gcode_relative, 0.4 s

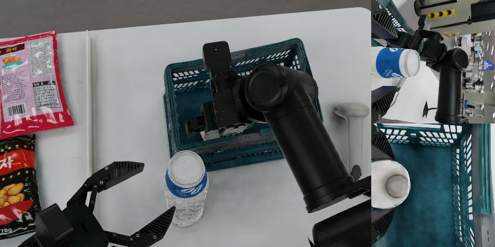R 514 -96 76, 18 2 -98, 8 -100 -1, 78. L 340 27 325, 49 -83 -26, -86 -51 0, 80. Camera 132 6 1170, 34 -3 -94, -9 -100 0

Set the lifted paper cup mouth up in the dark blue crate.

T1 G91 G1 X0.2 Y-0.2 Z-0.1 A0.0 B0.0 C0.0 S76.2
T2 G91 G1 X0.0 Y0.0 Z0.0 A0.0 B0.0 C0.0 S80.3
